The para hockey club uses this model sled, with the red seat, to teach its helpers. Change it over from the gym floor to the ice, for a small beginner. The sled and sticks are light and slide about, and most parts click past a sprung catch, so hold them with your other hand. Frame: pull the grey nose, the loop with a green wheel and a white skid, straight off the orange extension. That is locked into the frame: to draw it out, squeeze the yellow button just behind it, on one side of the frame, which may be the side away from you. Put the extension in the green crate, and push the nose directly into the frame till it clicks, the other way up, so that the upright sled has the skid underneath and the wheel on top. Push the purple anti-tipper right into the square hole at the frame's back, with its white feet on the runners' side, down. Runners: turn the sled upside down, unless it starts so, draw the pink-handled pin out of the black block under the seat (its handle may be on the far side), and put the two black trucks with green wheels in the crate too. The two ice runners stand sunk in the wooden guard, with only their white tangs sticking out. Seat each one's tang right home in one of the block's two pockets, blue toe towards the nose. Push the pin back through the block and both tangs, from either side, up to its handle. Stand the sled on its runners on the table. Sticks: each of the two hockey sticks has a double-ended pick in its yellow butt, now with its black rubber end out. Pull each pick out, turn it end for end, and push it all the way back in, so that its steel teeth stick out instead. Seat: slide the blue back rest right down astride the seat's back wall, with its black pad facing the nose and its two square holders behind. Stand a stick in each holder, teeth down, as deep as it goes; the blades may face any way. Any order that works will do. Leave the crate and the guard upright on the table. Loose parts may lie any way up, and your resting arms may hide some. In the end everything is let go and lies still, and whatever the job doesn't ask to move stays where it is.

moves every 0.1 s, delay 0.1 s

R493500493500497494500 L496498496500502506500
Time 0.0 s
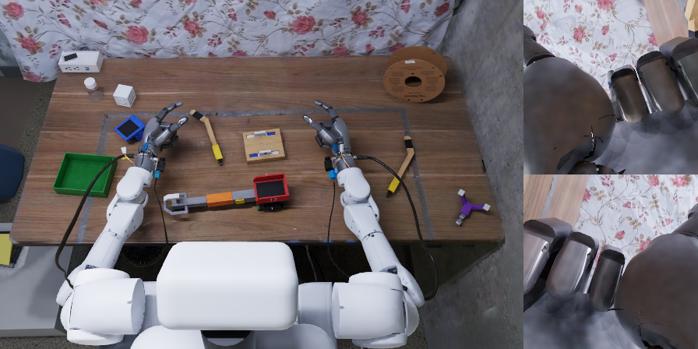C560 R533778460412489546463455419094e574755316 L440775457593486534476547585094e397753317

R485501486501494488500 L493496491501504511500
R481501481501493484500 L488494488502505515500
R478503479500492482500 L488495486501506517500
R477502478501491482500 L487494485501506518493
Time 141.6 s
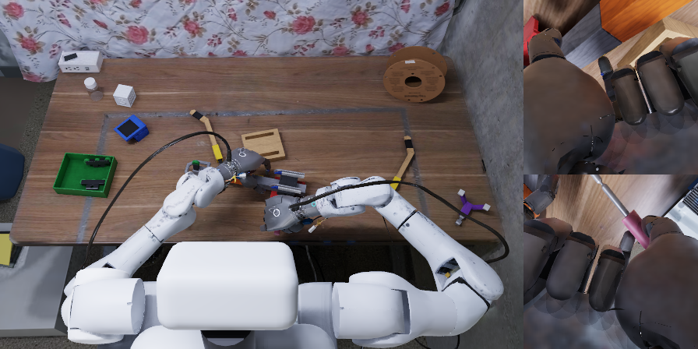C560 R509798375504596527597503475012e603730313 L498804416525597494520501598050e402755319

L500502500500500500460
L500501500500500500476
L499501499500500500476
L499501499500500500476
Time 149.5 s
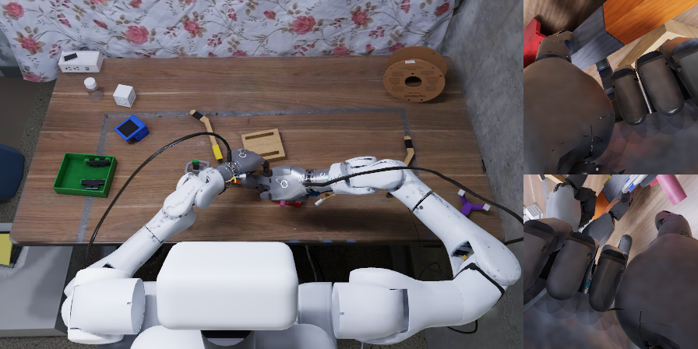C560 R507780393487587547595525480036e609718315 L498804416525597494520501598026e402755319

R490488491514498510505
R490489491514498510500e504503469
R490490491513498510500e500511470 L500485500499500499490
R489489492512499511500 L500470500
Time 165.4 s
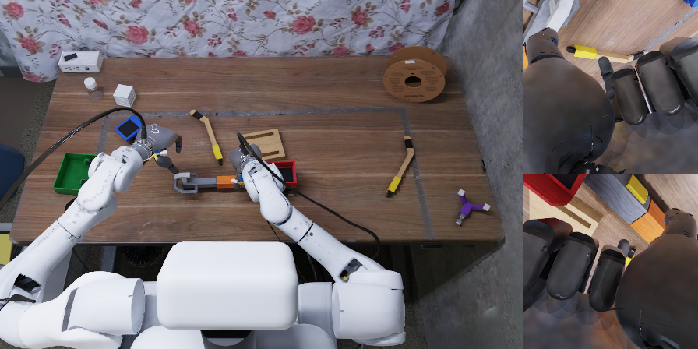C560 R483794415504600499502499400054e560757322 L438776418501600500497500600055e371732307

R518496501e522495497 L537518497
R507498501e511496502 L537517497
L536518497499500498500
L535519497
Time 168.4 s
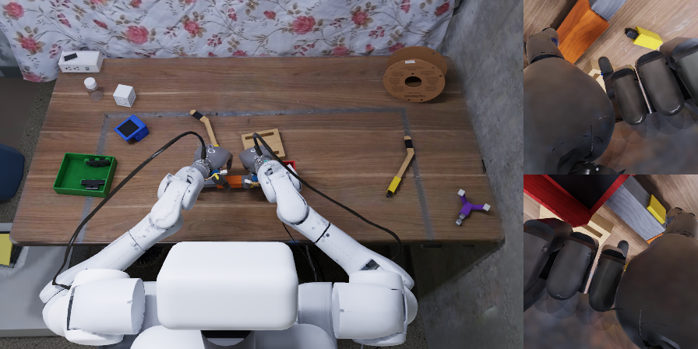C560 R488797416502600500503500400055e568756321 L470798416504600499496501600055e391751314

R500509499500499499493 L501509498501500500493
R501510498 L501510497
R501509499 L502510497
R501509499 L502509498
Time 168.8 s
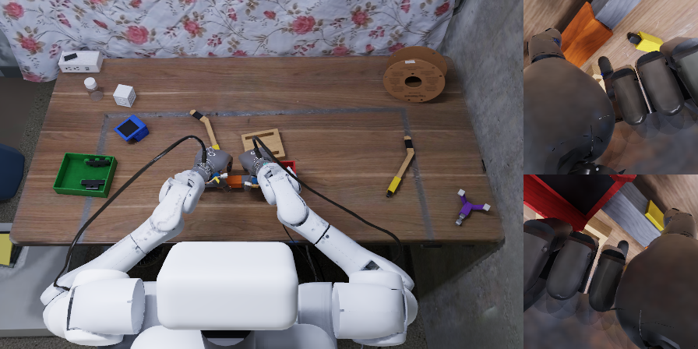C560 R488800416503600500503500400051e568756321 L470801416504600500496500600051e392752313

R500509499 L502509498
R500508498 L501507499
R499505498499499499460 L501504498500501500460
R499502498500499499460 L502502498500501500460
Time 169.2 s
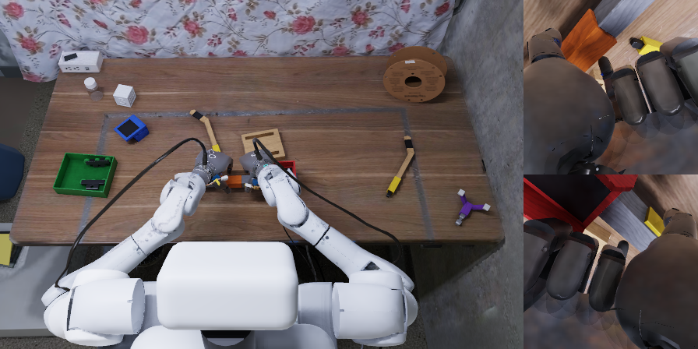C560 R488803416503600500504500400025e568756320 L470803416504600500496500600025e392752313

R500501500500499500478 L501501499500501500477
R499501500500499500478 L501501499500501500477
R500501499500500500478 L501501499499501500477
L501501498
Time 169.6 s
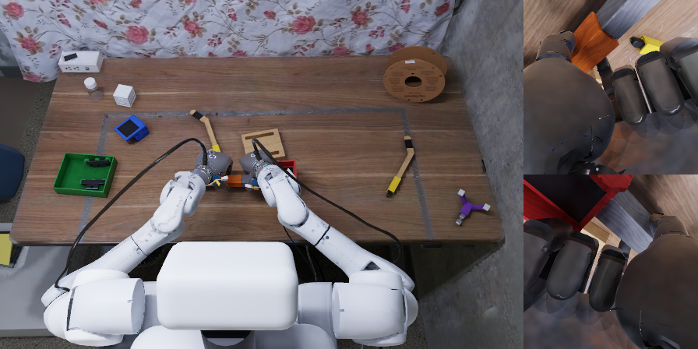C560 R488803416504600500504500400025e568756320 L470803416504600500497500600025e392752313

hold
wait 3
L497501499
L493501499
L491501499
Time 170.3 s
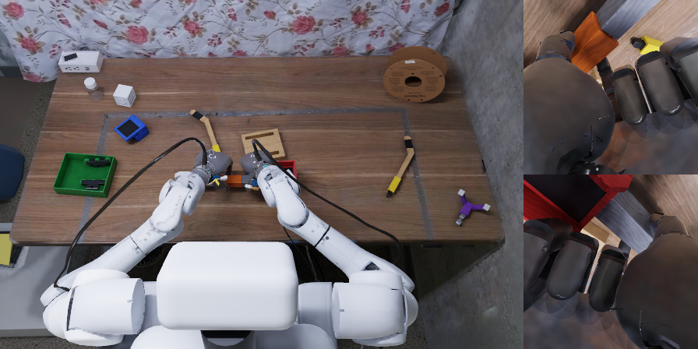C560 R488803416503600500505500400025e568756320 L470803416504600499498501600025e391751312

L488501500
R502500502 L486502501
R504500502 L484502502
R504501502 L484502501
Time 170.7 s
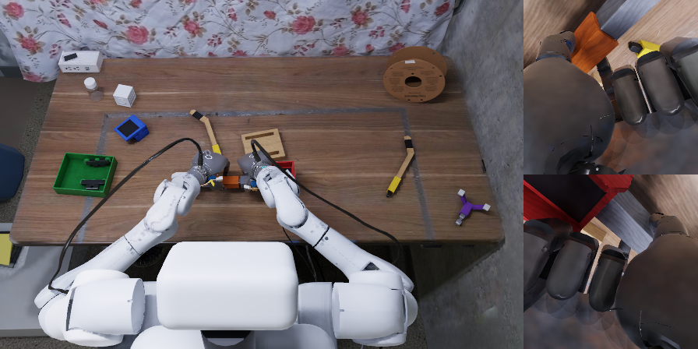C560 R487803415503600500505500400025e568756320 L467803415505600499499501600025e389750311

R503500502 L488502501
R503500502 L489501501
R502500501 L488501501
L487502501
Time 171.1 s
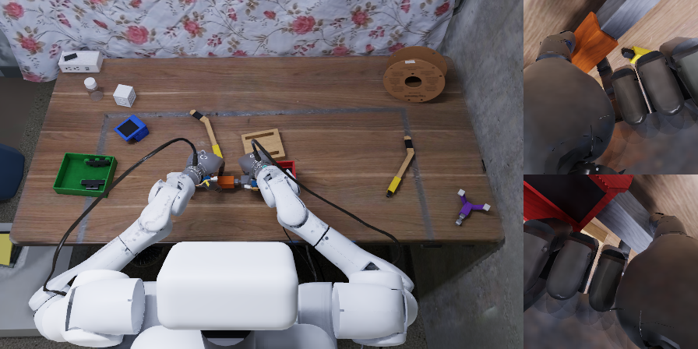C560 R487803415503600500505500400025e568756320 L463803415504600499498501600025e387749310

L488501501
L488501501
L488501501
L489500502
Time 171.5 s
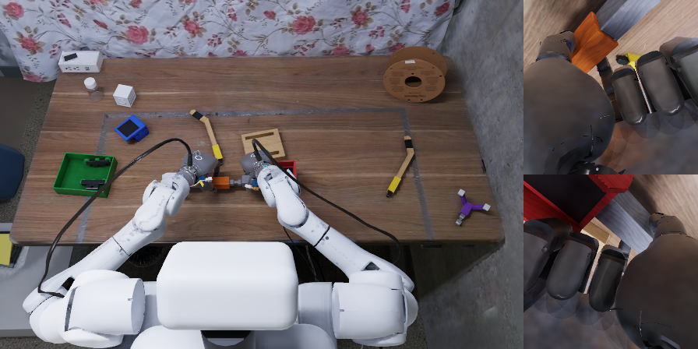C560 R488803416504600500504500400025e568756320 L460804415504600498498502600025e385747309

L491499503
L494498503
L497498503
L498498503
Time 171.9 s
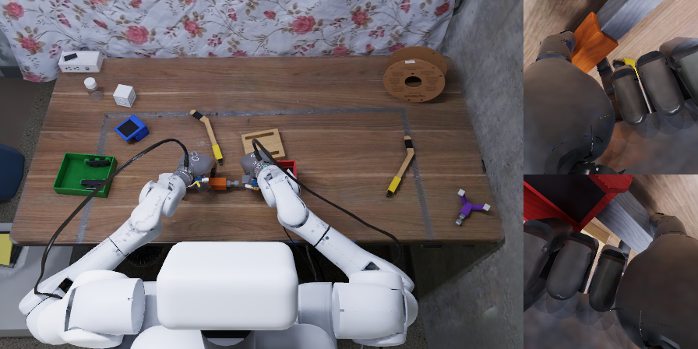C560 R488803416504600500504500400025e568756320 L458804415504600498498502600025e384747308

L498498503
L498498503
L498498503
L499499503
L499499502
hold
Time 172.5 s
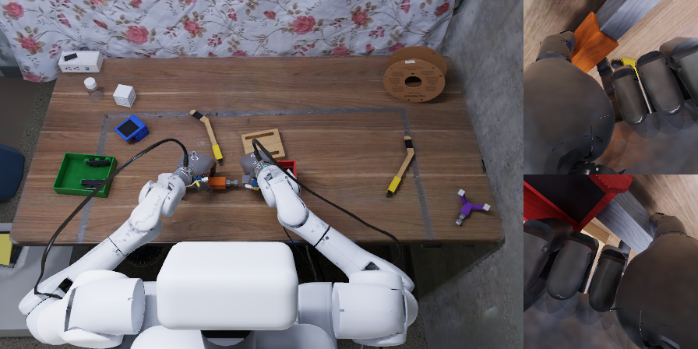C560 R488803416504600500504500400025e568756320 L457804415504600499497501600025e384747308

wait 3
R500500500500500500528
R500500500500500500528
R500500500500500500520
hold
hold
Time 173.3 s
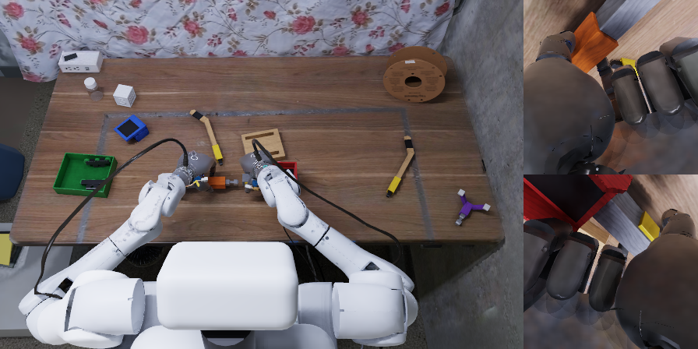C560 R488803416504600500504500400047e568756320 L457804415504600499497501600025e384747308

hold
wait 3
R499483501 L501482501502501501490
R498465502499500501500 L502465502504502502490
R496457511499500504500 L504466507508505504490
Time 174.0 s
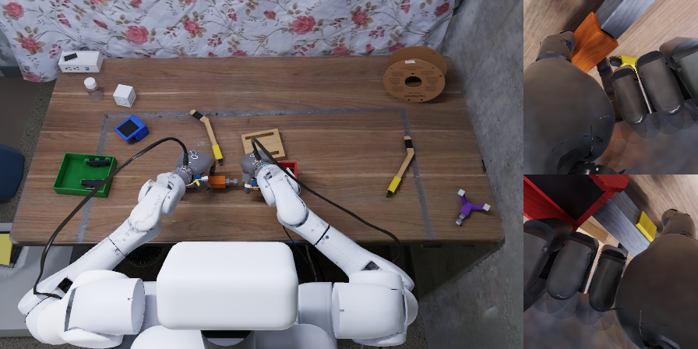C560 R488797415504600498505498400047e568755322 L458798415502600501499499600025e383746309

R495460516499501506500 L504477509510507506490
R496467514498501505500 L505487506508508506490
R494468516497501506500 L506490505507508506490
R493467519496501508500 L505490506508507506490
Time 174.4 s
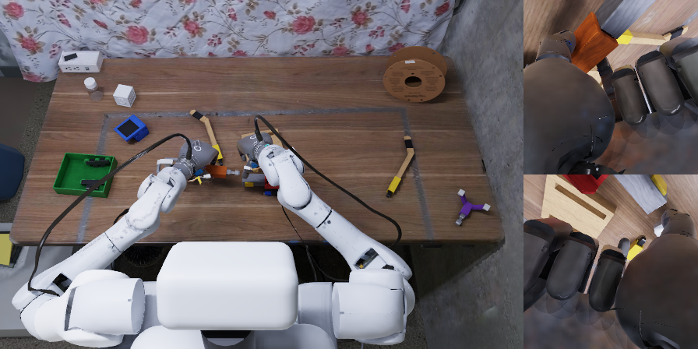C560 R485784420496600494504495400047e566752330 L459790419495599514509486599025e381744311

R493466522496502508500e500484527 L505490506509507506490
R497478515498502505500e504485521 L504495502505505504490
R498478515498501505500 L504495502505505504490
R495476515496500507500 L504492505508507505490
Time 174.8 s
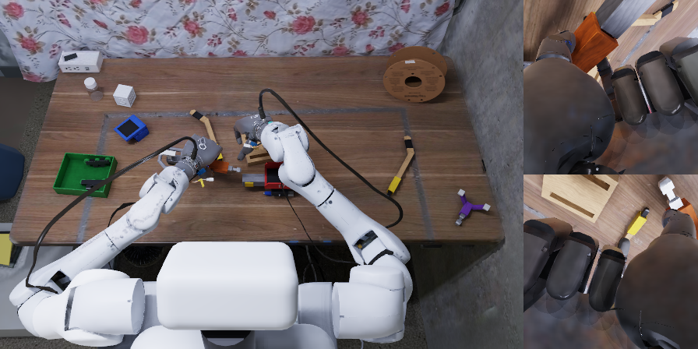C560 R482774426487598489504490401047e565747338 L461787422489596525518477596025e380742312

R494467521496501508500 L505490506509507506490
R496477515498501505500e502484519 L503495503505504504490
R496478514498501505500e504482519 L504495503504505504490
R496475516496501506500 L504493505507507506490
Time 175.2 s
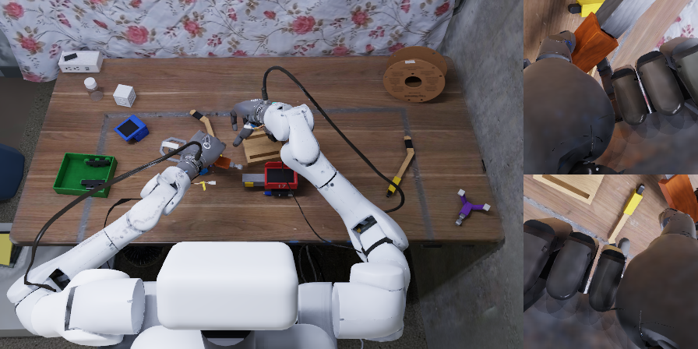C560 R480763432477596485504485401047e564742345 L462784424486592535527469591025e379741313

R494469520496502508500 L504491507509507506490
R496477515497502505500 L502496503505504504490
R496478514497501505500e503480517 L502496503505505504490
R494473516496501507500e503476519 L503493506507507505490
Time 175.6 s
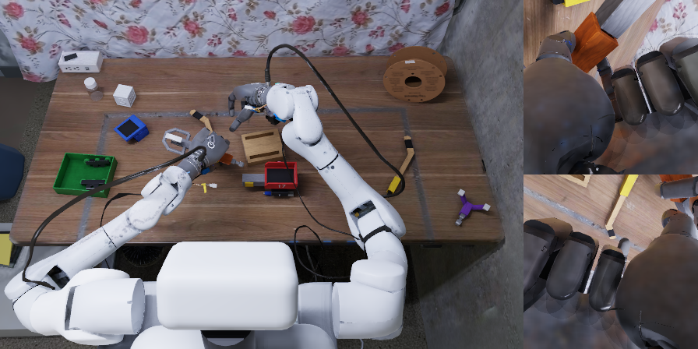C560 R477753437468593480505480402047e562736352 L464780426483587546536462585025e378739314

R496468521496502507500 L503492507508507506490
R497479515497501505500 L501495505505504505490
R496478514497501506500 L502496504505504504490
R494474516496501507500e499478515 L503493506507506505490
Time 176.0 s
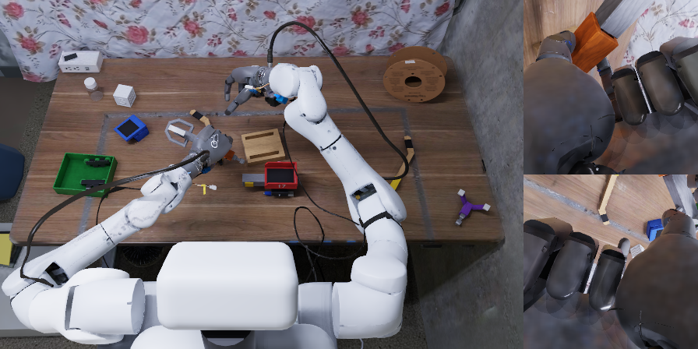C560 R475744444461589475505475403047e561728358 L465776429481581556545456578025e377738316

R493467520496501508500e499472518 L504492506508507506490
R498478514497501505500 L501495504506504504490
R491492509497501504500 L503493506507506506490
R481497507496501506500 L505489509511509509490
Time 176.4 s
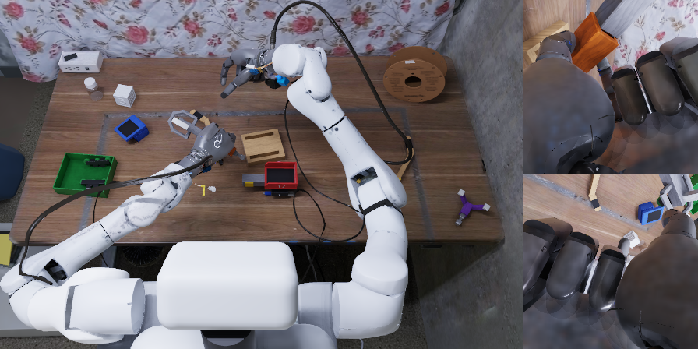C560 R472735449453584472506471404047e560722362 L467773432481572567556452568025e376736317

R486498504498501504500 L505486512513511509490
R496499501e504495502 L505487512513511509490
Re508494502 L504487512513510510490
R502501501 L504487511512509509490
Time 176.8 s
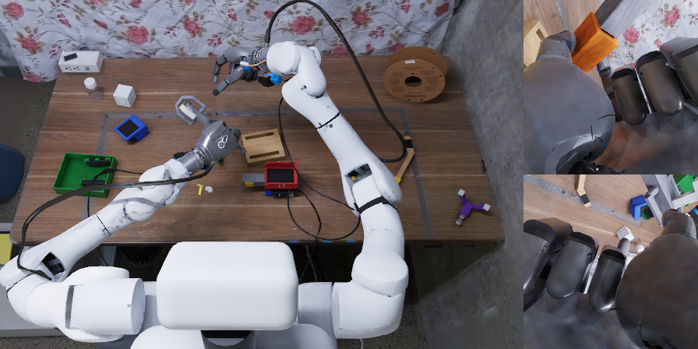C560 R468734450449581471507470405047e558721363 L470766436484554582572449547025e375734320

L502493508507506505490
L501494507506505504490
L502493507507505506490
L502493506507505505490
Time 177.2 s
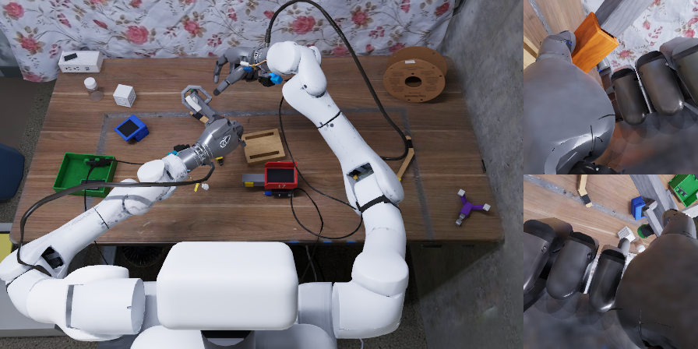C560 R468734450450581471507470405047e559720363 L471762440488543589579450535025e375733322

L501495505506504504490
Re506495501 L500496505504503503490
Re506494501 L501496505504503503490
L501495505505504504490
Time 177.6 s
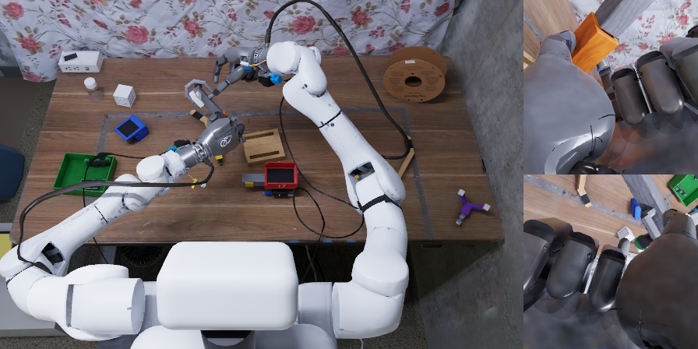C560 R469735450450581471506470405047e560719364 L472760442492535593584452526025e375732324

L502496504504504503490
L501498503502502502490
hold
hold
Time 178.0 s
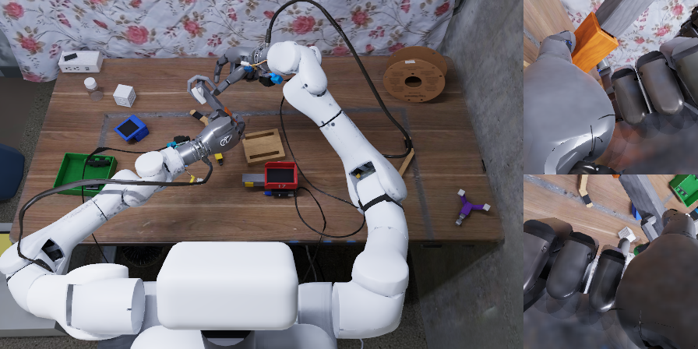C560 R468735450450581471506470405047e560719364 L473759443494532595586453521025e375731325

hold
hold
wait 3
R496506497500499499500
R492512494500498498500
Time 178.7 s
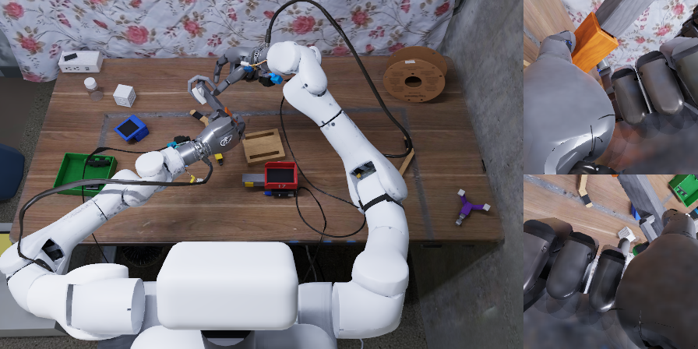C560 R468735450450582471506470405047e560719364 L473759443494532595586454521025e375731325

R490514493
R492509495
R494507496501499499495
R495506497501499498495
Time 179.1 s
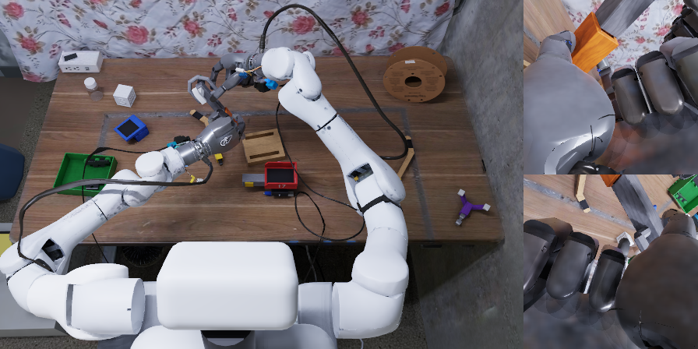C560 R466739448452583471507470405047e559720363 L473759443494532595586454521025e375731325

R494508496
R495507497
R495506497500499499500
R495507496
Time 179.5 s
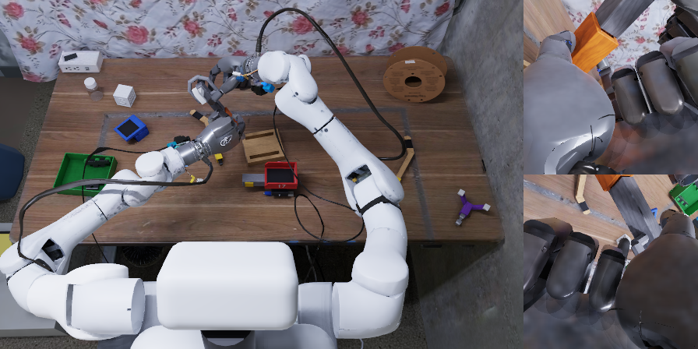C560 R464741447454583470508470405045e559721363 L473759443494532595586454521025e375731325

R495506497
R497503499501499500460
R498501499501499500460
R499501499500500499484
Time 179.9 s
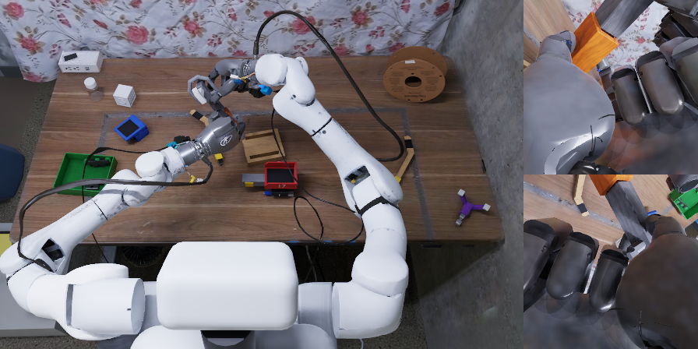C560 R463743447454584470509471405019e558721363 L473759443494532595586454521025e375731325

R499501499500500500484
R499500500500500500484
R500500499
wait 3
R497495501
R494491502
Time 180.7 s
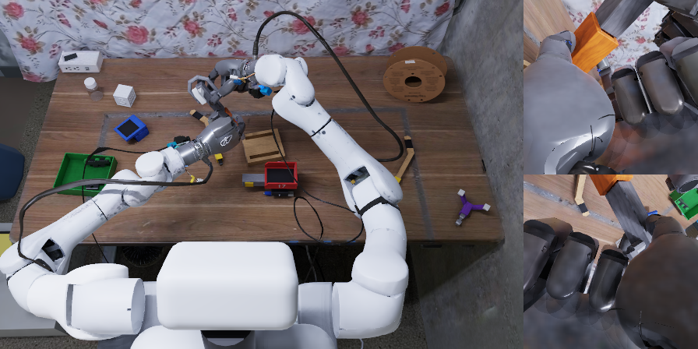C560 R463743447455584470508471405019e558721363 L473759443494532595586454521025e375731325

R490484504
R487480504 L500502499
R482472505 L501504497
R479467506 L502507496
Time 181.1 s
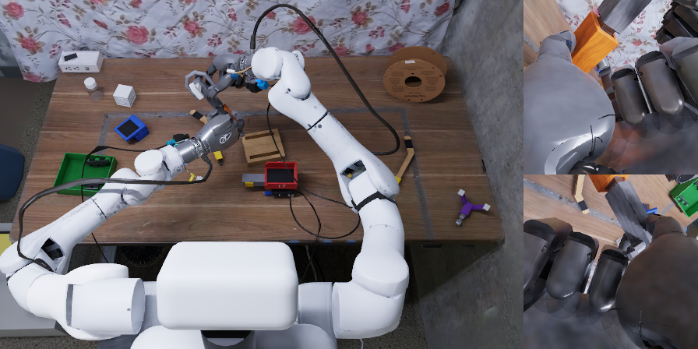C560 R460737449455584470507470405019e555717365 L472757444493531595586453521025e375731326

R486477504 L502506496
R497494503
R501502501
hold
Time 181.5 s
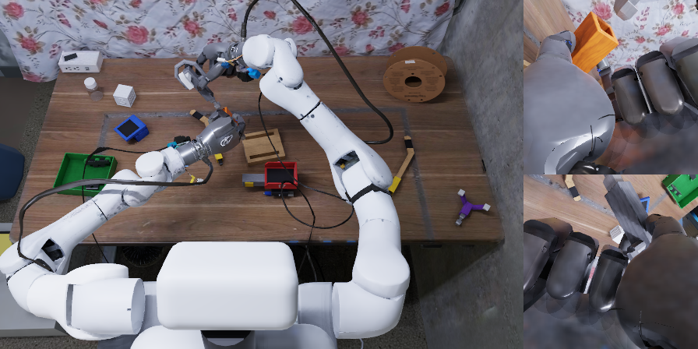C560 R456731449455584470508471405019e552713367 L473759442494532595586454521025e375731324

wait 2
R507502499504498497490 L497498486499499499490
R514504497509497494490 L496496471498498498490
R515505497508498494490 L498497471
R515507496509497494490 L490508476496496497490
